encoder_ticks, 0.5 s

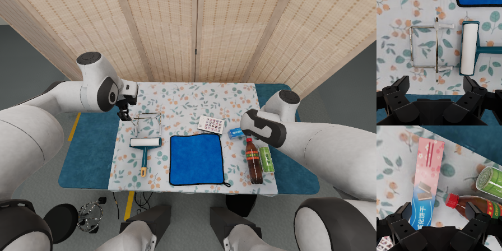R joints 4 14 -12 -133 5 146 8, 519 -329 104, 0 0 -100, -90 -43 0, 85. L joints 35 10 -31 -120 7 128 43, 567 305 216, 0 0 -100, -100 -5 0, 85. Camera 221 -1 863, 39 3 -92, 3 -100 -2
2093,2207,1910,538,2103,3714,2136,85,2450,2162,1699,686,2123,3505,2536,85

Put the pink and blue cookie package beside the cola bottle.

2104,2293,1912,613,2136,3719,2240,85,2452,2162,1698,687,2123,3505,2536,85
